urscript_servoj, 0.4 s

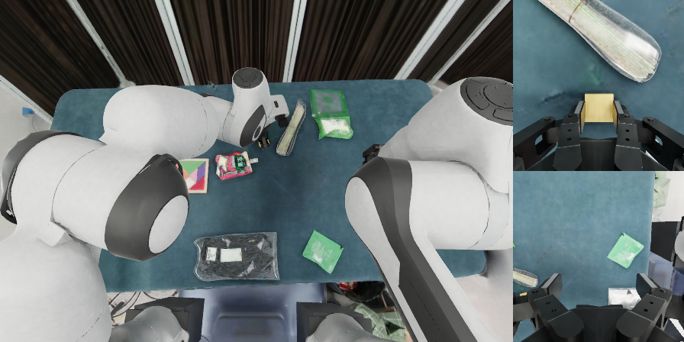R joints 1 -41 0 -154 1 113 44, 328 -239 300, 0 1 -100, -100 -4 0, 85. L joints -14 38 -10 -108 1 151 6, 592 -24 23, 4 -13 -99, -96 -29 0, 31. Camera 160 -13 851, 36 1 -93, 4 -100 1
servoj([0.0198, -0.7083, 0.0047, -2.6880, 0.0161, 1.9756, 0.7678]) # right
rq_move(0) # right
servoj([-0.2413, 0.6609, -0.1801, -1.8925, 0.0091, 2.6305, 0.1082]) # left
rq_move(161) # left

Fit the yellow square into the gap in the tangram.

servoj([-0.1906, 0.4448, -0.1872, -2.0526, -0.0377, 2.5439, 0.0582]) # left
rq_move(255) # left
